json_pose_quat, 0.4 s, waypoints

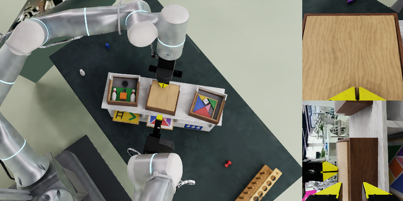R 572 -78 211, 72 62 -31, -24 -19 -95, 20. L 681 35 213, -27 -25 -93, -66 75 -1, 0. Camera 362 -313 1533, 17 23 -96, 81 -59 0
{"right": {"position": [0.572, -0.078, 0.211], "rotation": [0.537, -0.733, 0.342, -0.239], "gripper": 0.020}, "left": {"position": [0.681, 0.035, 0.213], "rotation": [0.175, 0.346, -0.919, 0.071], "gripper": 0.000}}

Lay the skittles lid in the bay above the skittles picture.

{"right": {"position": [0.578, -0.065, 0.239], "rotation": [0.523, -0.744, 0.341, -0.239], "gripper": 0.018}, "left": {"position": [0.681, 0.036, 0.202], "rotation": [0.177, 0.346, -0.919, 0.069]}}
